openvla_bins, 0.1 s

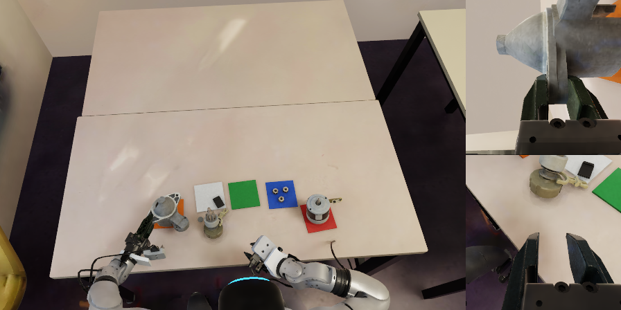R 49 268 998, -67 -18 72, 61 -70 38, 26. L -241 189 1039, 36 -78 52, -2 54 84, 16. Camera 1085, 0 -48 -88

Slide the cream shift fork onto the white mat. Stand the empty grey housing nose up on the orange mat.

128 128 128 128 128 128 80 128 130 131 128 127 128 0
